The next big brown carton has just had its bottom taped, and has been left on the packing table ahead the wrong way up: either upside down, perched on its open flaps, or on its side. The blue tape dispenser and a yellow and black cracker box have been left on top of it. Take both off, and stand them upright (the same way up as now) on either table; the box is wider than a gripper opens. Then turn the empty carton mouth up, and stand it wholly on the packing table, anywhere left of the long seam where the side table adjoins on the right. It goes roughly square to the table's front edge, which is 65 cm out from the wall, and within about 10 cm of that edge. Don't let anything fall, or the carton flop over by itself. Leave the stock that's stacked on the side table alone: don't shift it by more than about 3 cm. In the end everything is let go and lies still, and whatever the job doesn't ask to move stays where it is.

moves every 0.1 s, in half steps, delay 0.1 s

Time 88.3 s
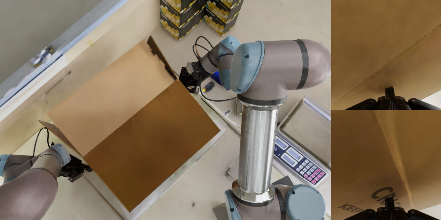C572 R517821379438575475466504594000 L431821299586551501532447421000

R528478519 L546470524
R528478519 L546470524501496498500
R529478518497496501500 L546470524
R529480518 L546470524501494498500
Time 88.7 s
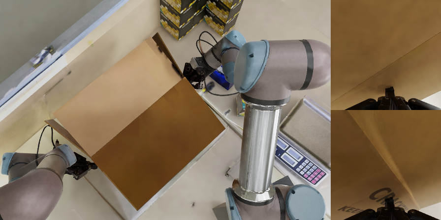C572 R520818382439575474465504593000 L436818301586551502533447422000

R529480518497496501500 L546470524
R528480519 L546470524
R526478519497496501500 L547470523
R526478519 L547470523503496499500
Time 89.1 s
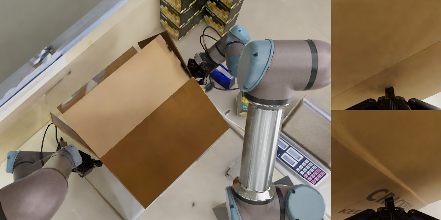C572 R524816385439575473463504593000 L441815303586551503535447423000

R526478519498496499500 L547470523
R526478519 L546470524
R524482515498496499500 L541472522503496499500
R528490506 L549476515
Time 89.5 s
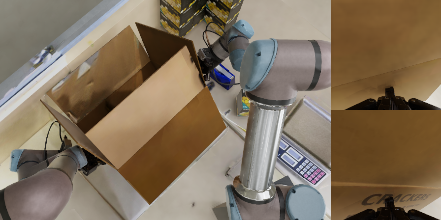C572 R527813387440575472462504592000 L445813304586551504535447423000

R532498495 L549484506
R534504482 L549492497
R536508474 L549498490
R531510471 L544500489
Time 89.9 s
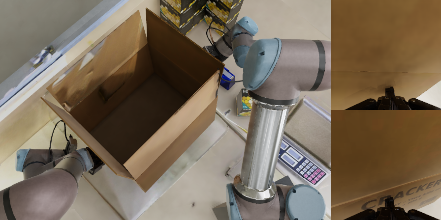C572 R532813388440575472461504592000 L451812304586551505536447423000

R529512468 L541500486
R528512465 L539500482
R528512460 L538500479
R530514452 L537502477
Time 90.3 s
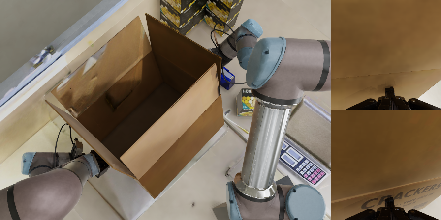C572 R536813386440575472461504592000 L455813301586551505536447423000

R531514451 L536502474
R529514450 L537502472
R528514451 L537502472
R522512458 L532500478
